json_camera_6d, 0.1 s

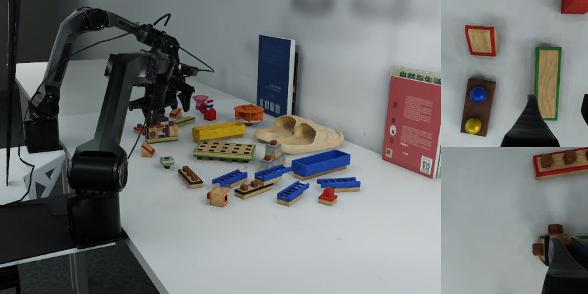R -208 -76 1499, -20 68 71, 92 -11 38, 13. L -134 -136 1695, 15 85 50, 79 20 -58, 48. Camera 451, 1 -95 -30
{"right": {"position": [-0.208, -0.076, 1.499], "rotation": [-0.334, -0.726, 0.601, 0.920, -0.113, 0.376], "gripper": 0.013}, "left": {"position": [-0.134, -0.136, 1.695], "rotation": [0.595, -0.482, 0.644, 0.790, 0.199, -0.580], "gripper": 0.048}}

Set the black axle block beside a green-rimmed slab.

{"right": {"position": [-0.208, -0.077, 1.499], "rotation": [-0.334, -0.727, 0.600, 0.920, -0.113, 0.375], "gripper": 0.026}, "left": {"position": [-0.133, -0.128, 1.700], "rotation": [0.595, -0.483, 0.642, 0.789, 0.200, -0.581], "gripper": 0.049}}
